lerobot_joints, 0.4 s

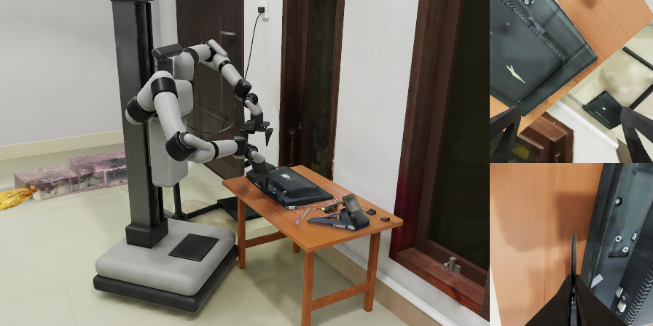R joints -42 31 -73 -113 -46 19 -65, 376 66 51, 17 22 -96, 55 79 28, 3. L joints -82 90 -94 -136 1 37 -59, 270 270 173, 0 3 -100, -100 -3 0, 89. Camera 922 -1651 816, -32 88 -34, 94 35 0
{"right_j1.pos": -42.3, "right_j2.pos": 30.8, "right_j3.pos": -73.5, "right_j4.pos": -113.1, "right_j5.pos": -45.6, "right_j6.pos": 19.0, "right_j7.pos": -65.4, "right_grip.pos": 3, "left_j1.pos": -81.9, "left_j2.pos": 90.1, "left_j3.pos": -93.7, "left_j4.pos": -135.8, "left_j5.pos": 0.9, "left_j6.pos": 37.1, "left_j7.pos": -59.0, "left_grip.pos": 99}

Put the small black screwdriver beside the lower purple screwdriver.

{"right_j1.pos": -42.7, "right_j2.pos": 34.6, "right_j3.pos": -69.3, "right_j4.pos": -111.3, "right_j5.pos": -42.5, "right_j6.pos": 13.2, "right_j7.pos": -64.4, "right_grip.pos": 0, "left_j1.pos": -81.9, "left_j2.pos": 90.1, "left_j3.pos": -93.7, "left_j4.pos": -135.8, "left_j5.pos": 0.9, "left_j6.pos": 37.1, "left_j7.pos": -59.0, "left_grip.pos": 99}
